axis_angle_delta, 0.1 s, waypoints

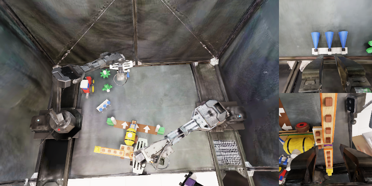R -221 37 152, 7 25 -97, -97 25 0, 47. L 361 99 56, 21 -2 -98, -2 100 -2, 24. Camera -276 10 1033, 42 -2 -91, -5 -100 0

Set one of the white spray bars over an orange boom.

right position: 0.1 0.0 -0.1; rotation: -0.85 -0.33 0.41 0.1; gripper: 4.8
left position: -0.1 0.1 -1.1; rotation: 0.62 0.57 0.53 0.9; gripper: 2.3
